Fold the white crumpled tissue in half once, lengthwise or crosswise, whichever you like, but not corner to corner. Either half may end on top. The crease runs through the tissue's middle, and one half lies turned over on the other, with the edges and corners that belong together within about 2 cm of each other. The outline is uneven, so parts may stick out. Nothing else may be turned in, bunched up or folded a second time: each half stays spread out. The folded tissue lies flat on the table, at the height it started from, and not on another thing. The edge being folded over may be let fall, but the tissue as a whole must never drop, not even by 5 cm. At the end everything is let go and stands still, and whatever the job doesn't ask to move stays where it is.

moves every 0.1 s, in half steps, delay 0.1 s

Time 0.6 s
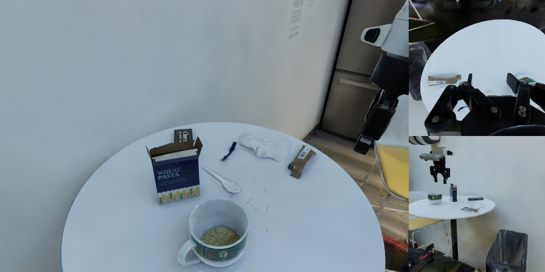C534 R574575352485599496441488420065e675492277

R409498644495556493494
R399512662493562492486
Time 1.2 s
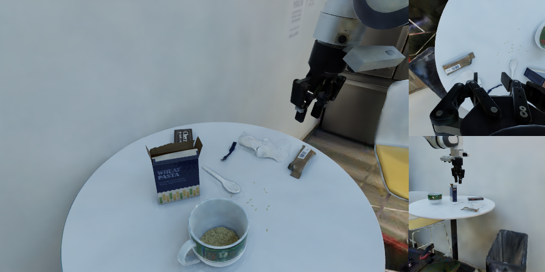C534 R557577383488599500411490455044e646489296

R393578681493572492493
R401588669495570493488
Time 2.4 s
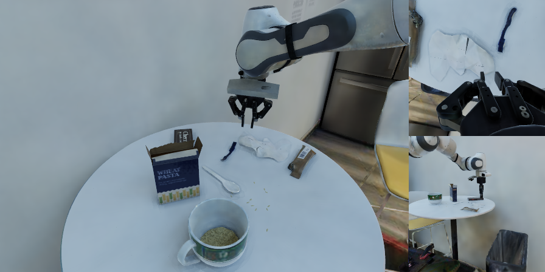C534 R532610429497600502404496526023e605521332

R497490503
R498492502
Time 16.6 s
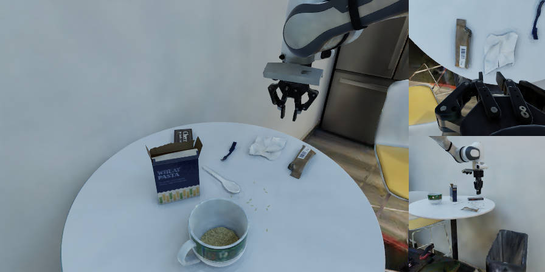C534 R561597417501600500414501550029e622500318

hold
hold
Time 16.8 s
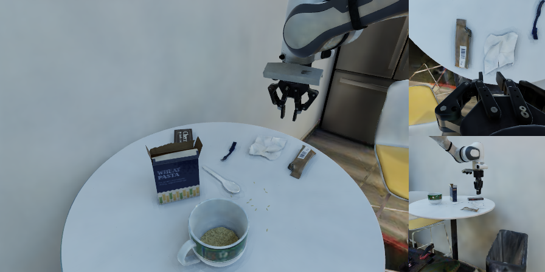C534 R561597417501600500414501550029e622500318

hold
hold
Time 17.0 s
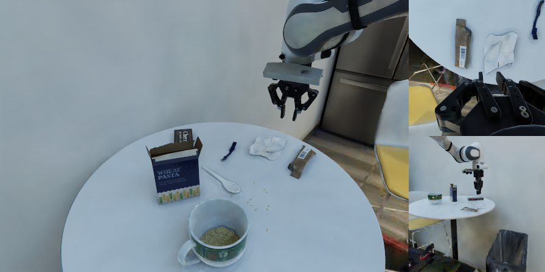C534 R561597417501600500414501550029e622500318

done
